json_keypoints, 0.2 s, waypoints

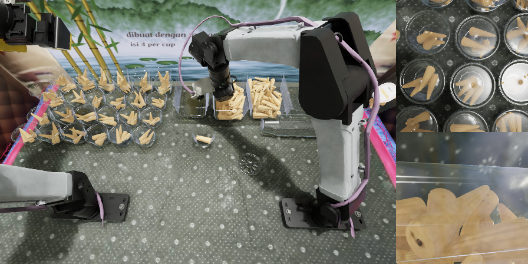R 382 -61 62, 32 -17 -93, 93 25 27, 22. L 275 357 314, 47 -1 -88, 2 -100 2, 94. Camera -81 4 552, 52 3 -85, 3 -100 -2
{"right": {"points": [343.9, -40.8, 173.8, 362.5, -66.1, 56.1, 401.5, -55.5, 67.4]}, "left": {"points": [218.3, 357.5, 419.8, 275.6, 299.4, 314.8, 273.7, 413.7, 312.8]}}

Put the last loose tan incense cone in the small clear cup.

{"right": {"points": [344.0, -41.1, 173.5, 364.7, -65.7, 56.4, 399.5, -56.2, 66.6]}, "left": {"points": [218.3, 357.5, 419.9, 275.6, 299.4, 315.0, 273.7, 413.8, 313.0]}}
